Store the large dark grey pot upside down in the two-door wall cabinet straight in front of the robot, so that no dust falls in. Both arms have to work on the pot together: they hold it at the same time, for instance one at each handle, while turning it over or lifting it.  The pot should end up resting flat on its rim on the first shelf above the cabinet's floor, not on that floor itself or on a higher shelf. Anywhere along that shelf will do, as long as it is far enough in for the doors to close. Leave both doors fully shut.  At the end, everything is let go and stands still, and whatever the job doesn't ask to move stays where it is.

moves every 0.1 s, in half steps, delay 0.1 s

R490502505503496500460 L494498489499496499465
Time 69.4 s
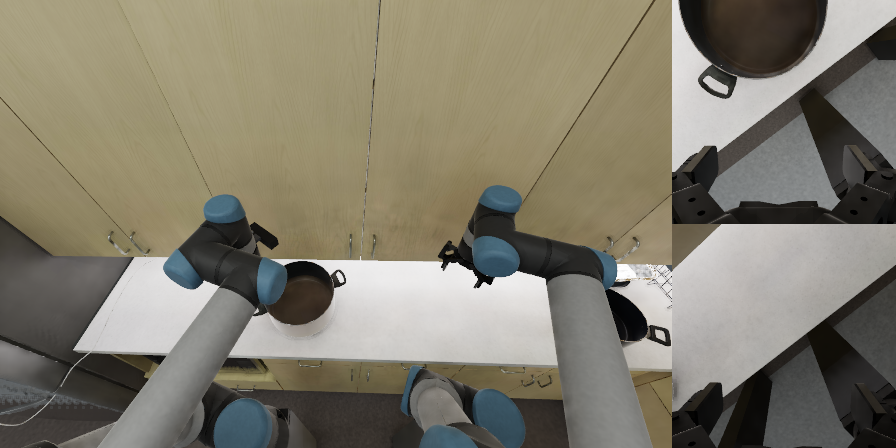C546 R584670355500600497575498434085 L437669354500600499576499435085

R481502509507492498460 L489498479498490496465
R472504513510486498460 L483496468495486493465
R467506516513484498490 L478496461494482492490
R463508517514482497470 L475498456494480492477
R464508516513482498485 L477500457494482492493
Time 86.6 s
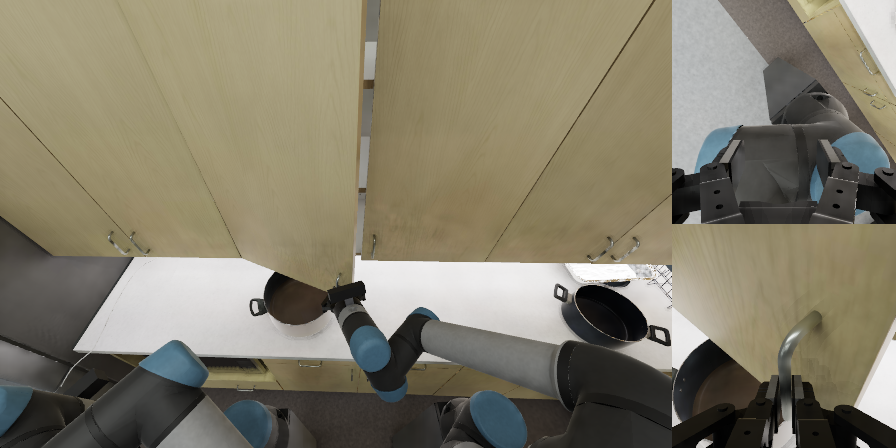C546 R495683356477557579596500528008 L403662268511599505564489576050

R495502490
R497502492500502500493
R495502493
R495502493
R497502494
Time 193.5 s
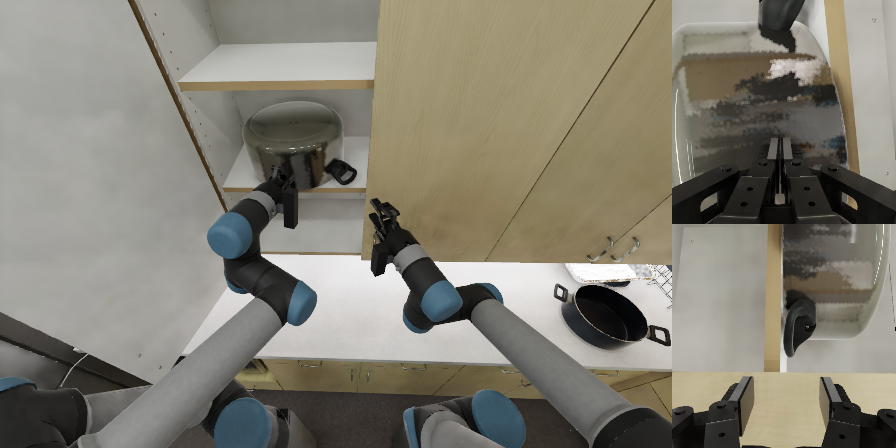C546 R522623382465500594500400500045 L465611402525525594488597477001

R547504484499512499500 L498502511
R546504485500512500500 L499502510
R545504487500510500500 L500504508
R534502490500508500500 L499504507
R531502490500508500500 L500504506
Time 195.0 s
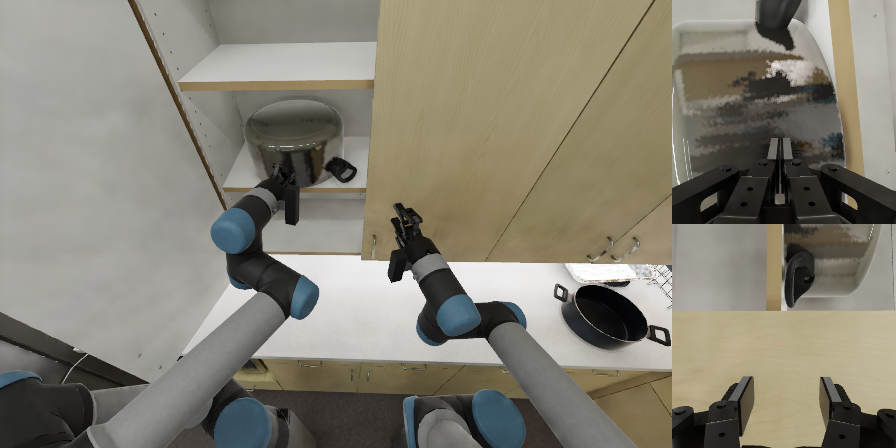C546 R536623377477500597499400500045 L465611405524526594488596476001

R514504497499504501500 L500500500
R513504495
R511504497
R511504497
R510502498
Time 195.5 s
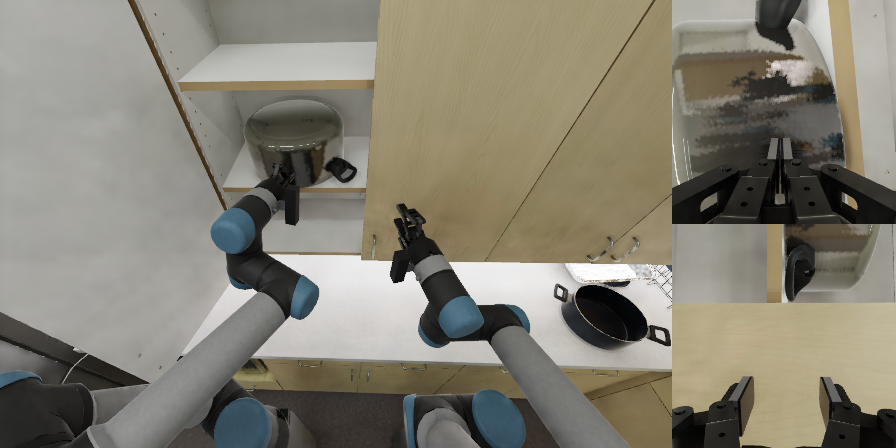C546 R537623376478500598499400500045 L465611405524526594488596476001

R510502498500502500500 L499500501
R510502498 L499500501
R510504498500504500500 L500500503
R508504497
R508502497
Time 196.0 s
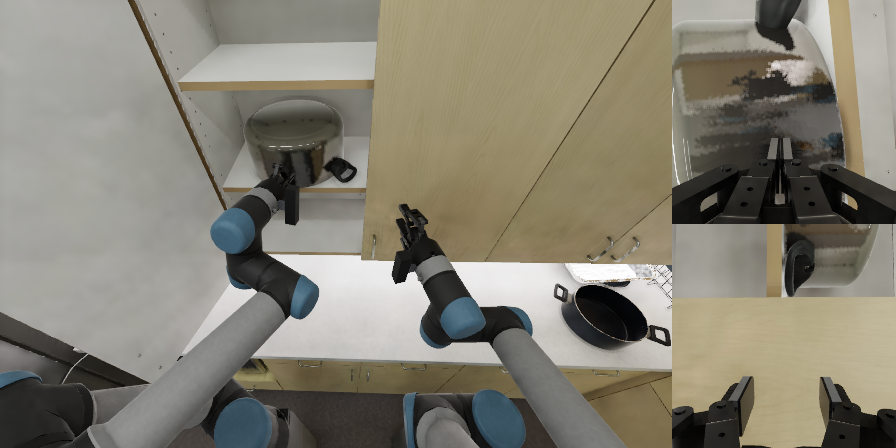C546 R539623376479500598499400500045 L465611405524526594488596476001

R508502497
R508502497
R507502498
R506502500
R504502498
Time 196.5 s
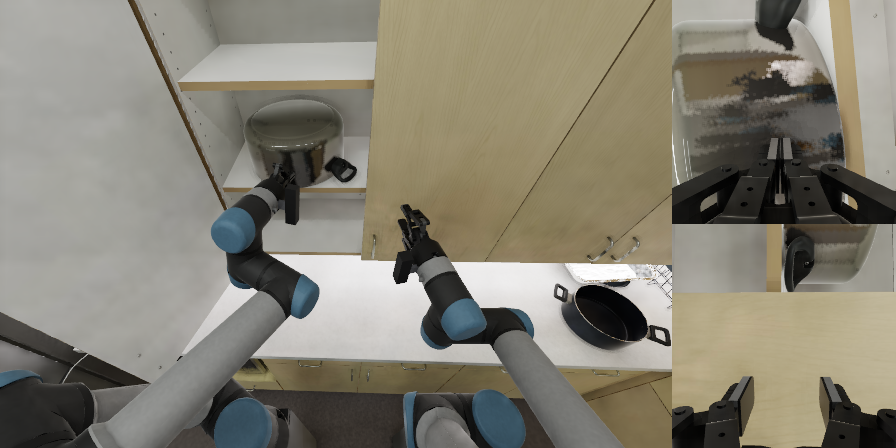C546 R540623376480500598499400500045 L465611405524526594488596476001

R503504500
hold
hold
hold
hold
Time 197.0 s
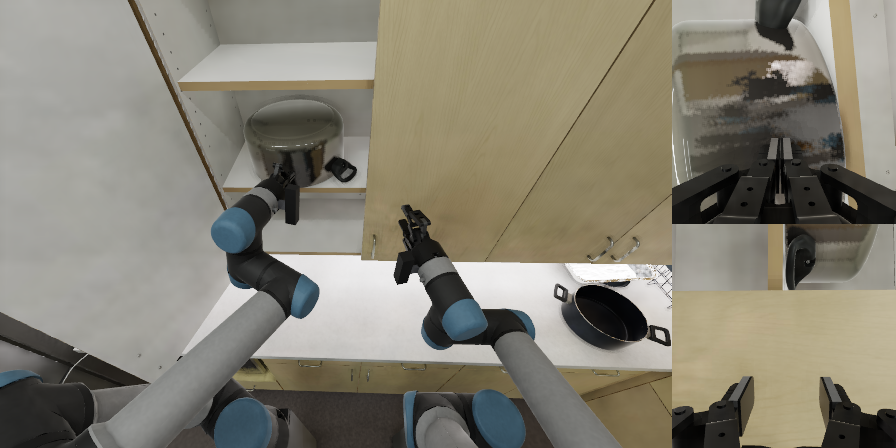C546 R540623376480500598499400500045 L465611405524526594488596476001

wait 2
L498496487
L498492476501500501499
L497488465504498501499
L497488459
L497490459
L488494459500500500499
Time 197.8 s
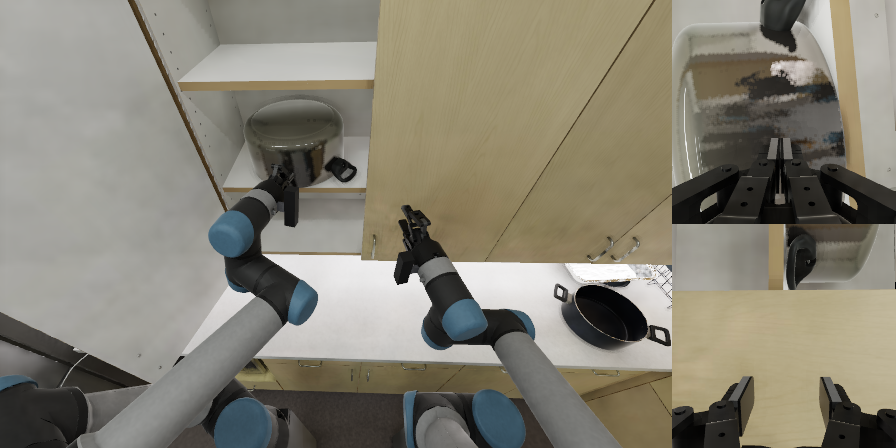C546 R540624376480500598499400500045 L465609402523525594488597478001

L481498461496502499499
L473502462491504498499
L469504463488504495499
L466506463487506494499
L466508463485506492499
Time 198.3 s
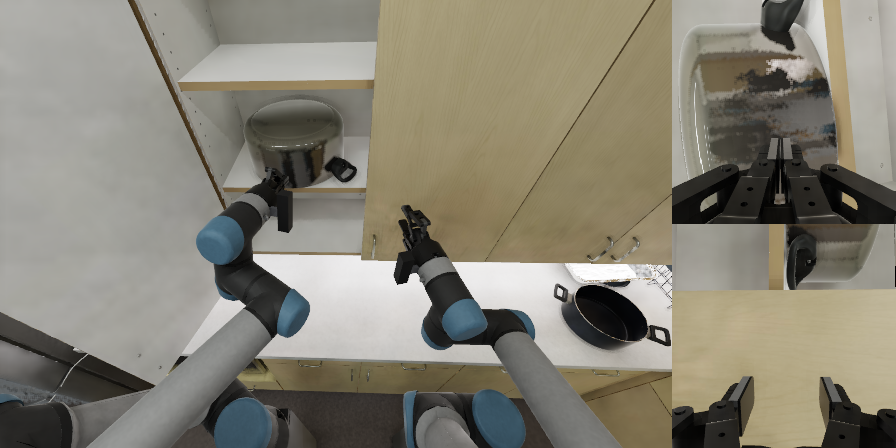C546 R540624376480500598499400500045 L462608396525526593489596476001

L464508462485506492499
L464506465487506494499
L466504463487504494499
L466504463487504494499
L467504462485502492499
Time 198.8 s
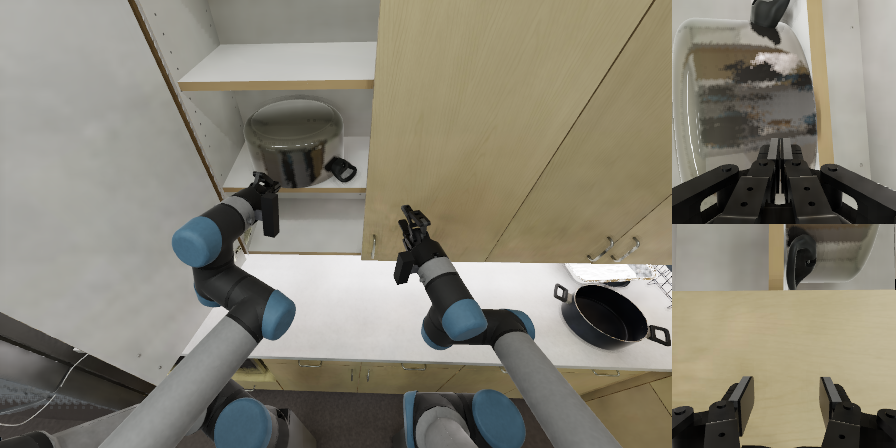C546 R540624376480500598499400500045 L457609391528532590491595469001

L467504462487502491499
L467504459487502491499
L467502459487502491499
L467502459487502491499
L468502460487502491499
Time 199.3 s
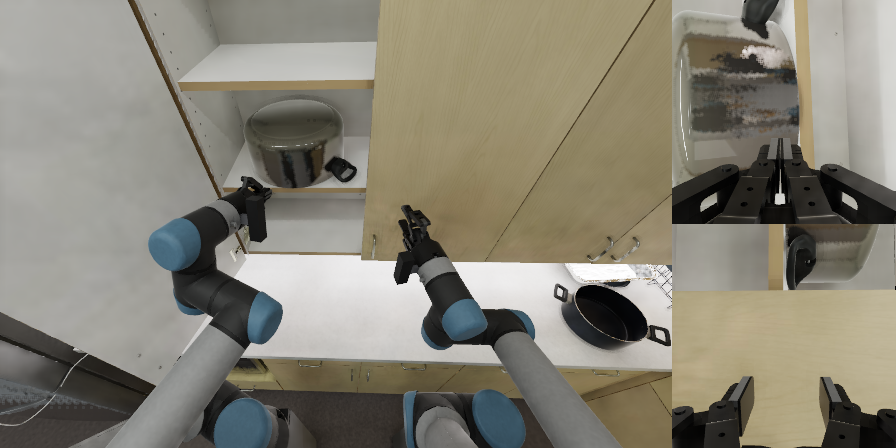C546 R540623376480500598499400500045 L452610385531537588495593462001

L468502460487502491499
L468502460488502492499
L470504459488500492499
L470504459488500492499
L470504459487500491499
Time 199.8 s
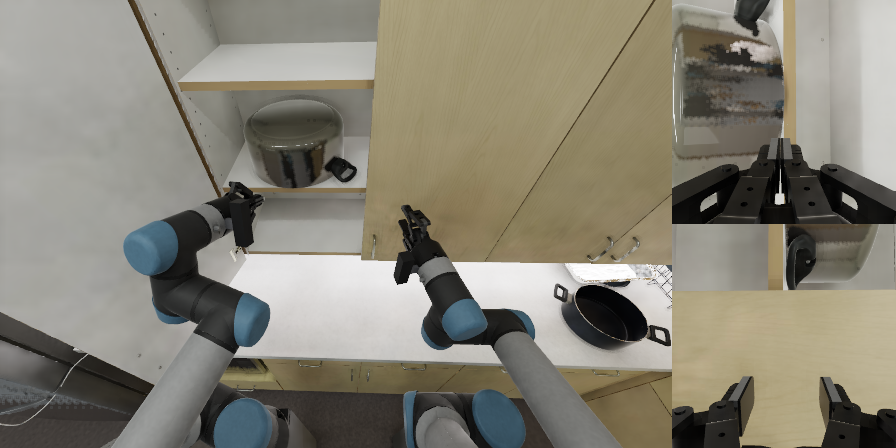C546 R540623376480500598499400500045 L447611380533542585498590456001

L471502457485500492499
L471502457485500492499
L473502459487500491499
L470502459487498491499
L470502459488498492499
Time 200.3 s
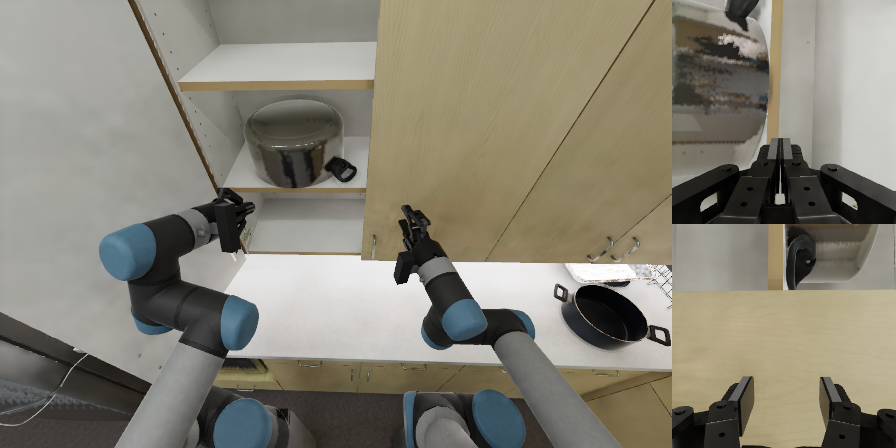C546 R540623376480500598499400500045 L443611374535547581502586450001

L470502459488496492499
L470502459488496492499
L470502459488496492499
L471502457487496491499
L471502457487496491499
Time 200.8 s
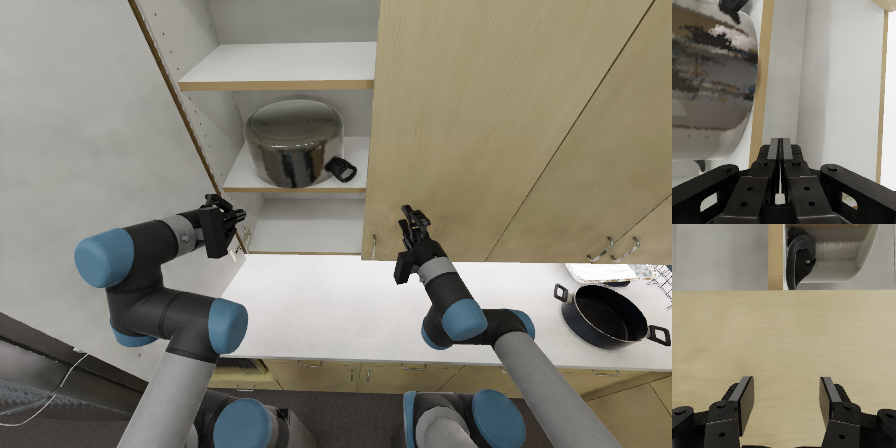C546 R540623376480500598499400500045 L438612368535550579506583444001

L471502457488496492499
L470502459488494492499
L470504459488492492499
L470504459488492492499
L470504459488492492499
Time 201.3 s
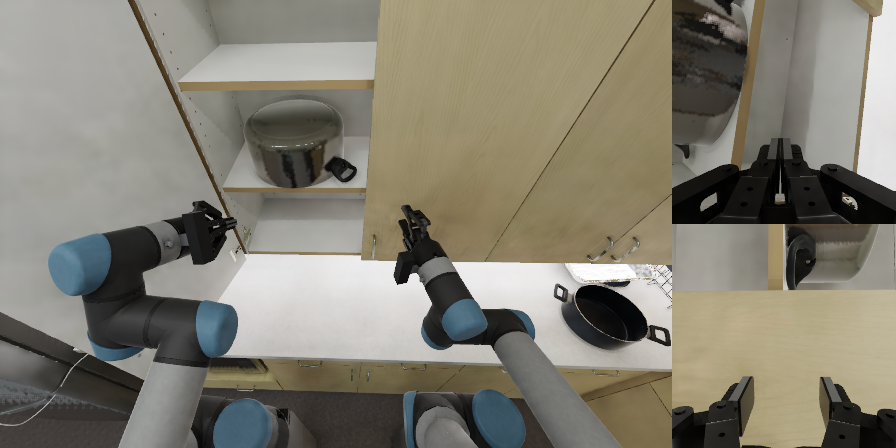C546 R540623376480500598499400500045 L434613362535554576511579439001

L470502459488492492499
L470502459488492492499
L470502459488492492499
L471502460488492492499
L471502460488492492499
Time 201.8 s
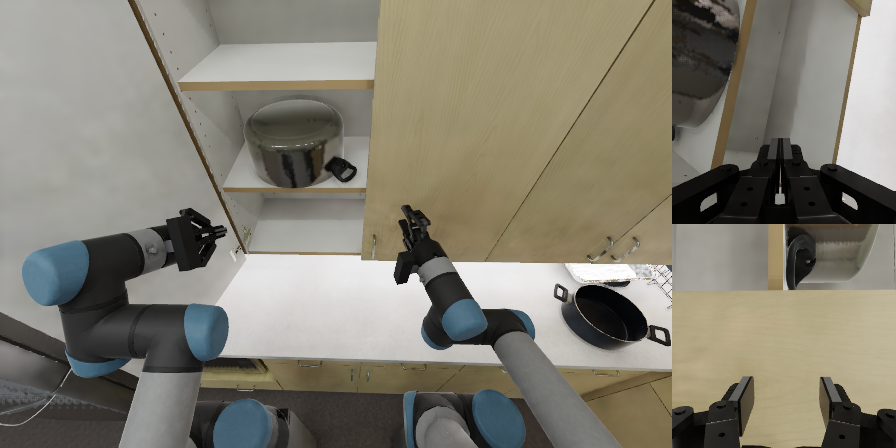C546 R540623376480500598499400500045 L429613356534558574517574435001

L470502459490490493499
L470504459490490493499
L470504459490490493499
L470504459490488493499
L471504457488488492499
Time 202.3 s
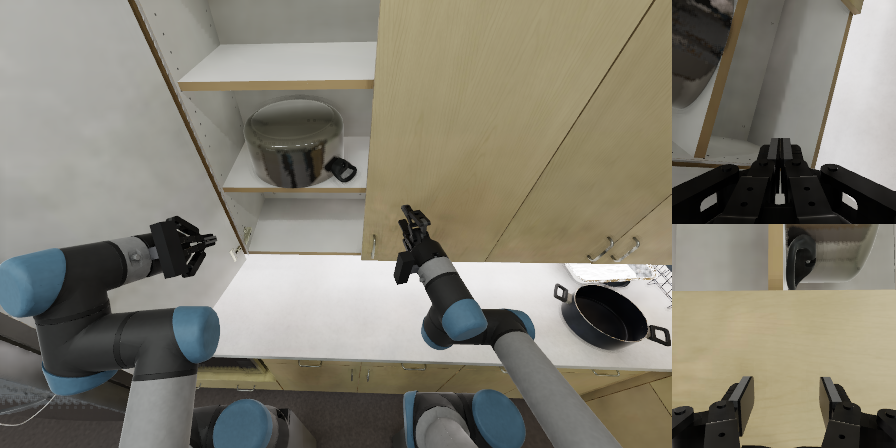C546 R540623376480500598499400500045 L425614350533561572523569432001

L471504457490488491499
L474502460491490492499
L474502460491490492499
L474502460491488492499
L474502460490488493499
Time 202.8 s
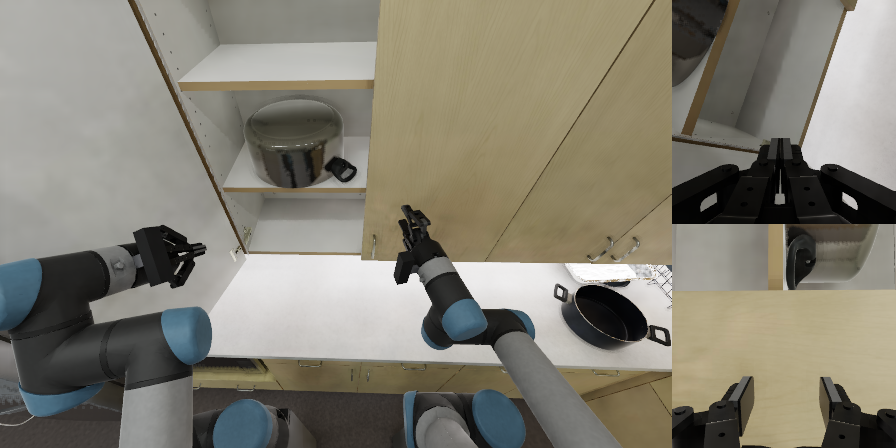C546 R540623376480500598499400500045 L420615344531564571530564429001

L473504459490486493499
L473504459490486493499
L471504457491486492499
L473504456491486492499
L473504456491486492499
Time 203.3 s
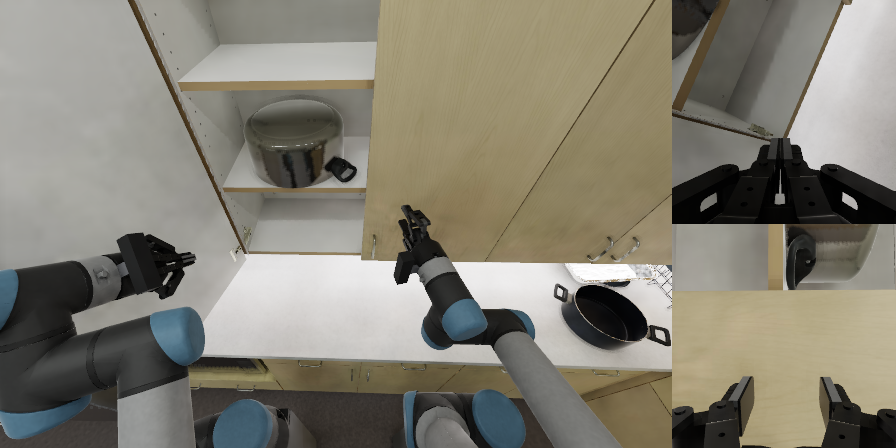C546 R540623376480500598499400500045 L416616338528566569537559428001

L474504457491486492499
L474504457491484492499
L473504459491484492499
L473504459491484492499
L473504459491484492499
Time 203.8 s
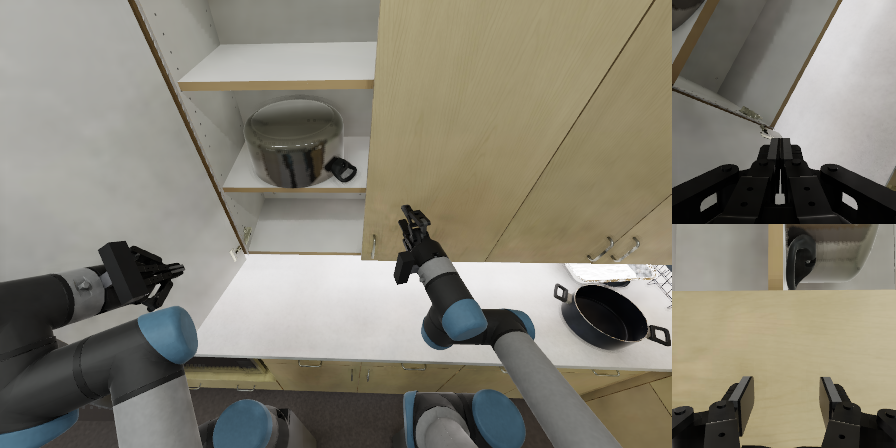C546 R540623376480500598499400500045 L412616332526569568545554429001

L476502464491486492499
L476504464491486492499
L476504464491484492499
L474506463491484492499
L471506463491482492499
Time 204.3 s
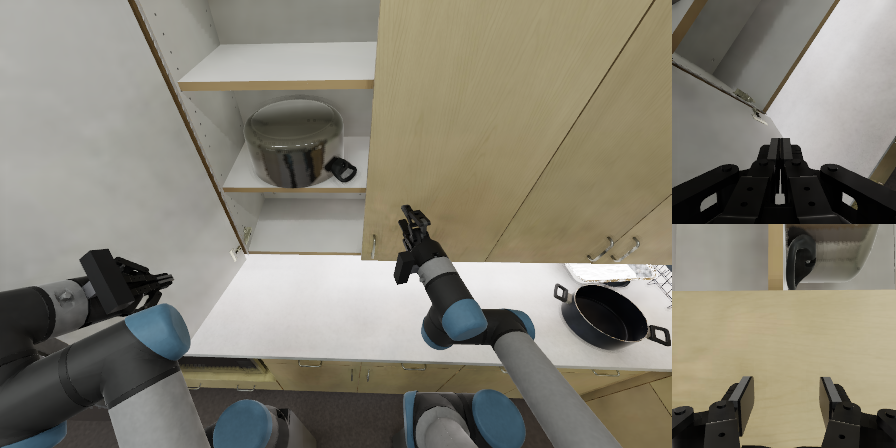C546 R540623376480500598499400500045 L408617326523571567553549430001

L470506462491482492499
L470506462491482492499
L477504471493486493499
L477504471493486493499
L477506468494486492499
